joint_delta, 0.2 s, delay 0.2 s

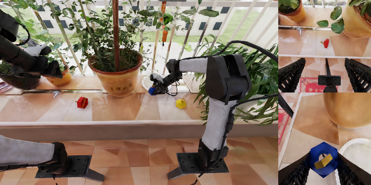R joints 10 116 86 -49 -42 -77, 388 -125 96, 2 69 -73, 100 0 3, 56. L joints 13 78 98 -84 5 11, 275 361 304, 44 1 -90, 1 -100 -1, 94. Camera -89 -15 568, 70 -2 -72, -2 -100 1

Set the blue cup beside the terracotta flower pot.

R555514364593457444459
